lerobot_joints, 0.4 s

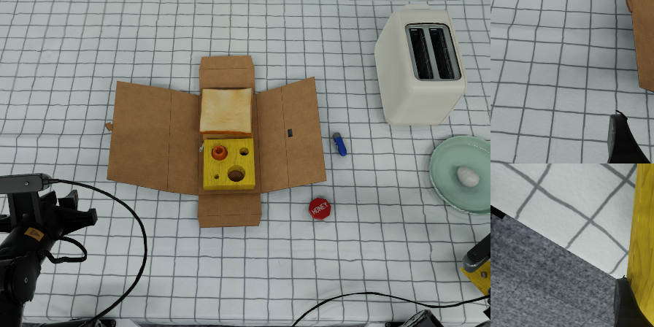R joints -53 71 -35 -8 60 -84, 78 -448 67, -12 -8 -99, 59 -81 -1, 23. L joints 8 39 -33 -4 42 3, 218 315 192, 71 6 -70, 8 -100 0, 28. Camera -2 7 857, 39 1 -92, 1 -100 0
{"right_j1.pos": -53.2, "right_j2.pos": 71.4, "right_j3.pos": -35.1, "right_j4.pos": -7.7, "right_j5.pos": 59.7, "right_j6.pos": -83.6, "right_grip.pos": 23, "left_j1.pos": 7.7, "left_j2.pos": 39.3, "left_j3.pos": -33.3, "left_j4.pos": -3.7, "left_j5.pos": 41.9, "left_j6.pos": 3.0, "left_grip.pos": 28}

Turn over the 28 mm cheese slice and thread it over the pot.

{"right_j1.pos": -35.3, "right_j2.pos": 67.3, "right_j3.pos": -32.8, "right_j4.pos": -8.9, "right_j5.pos": 54.4, "right_j6.pos": -80.8, "right_grip.pos": 0, "left_j1.pos": 0.2, "left_j2.pos": 40.6, "left_j3.pos": -39.4, "left_j4.pos": -10.4, "left_j5.pos": 46.0, "left_j6.pos": -6.3, "left_grip.pos": 42}
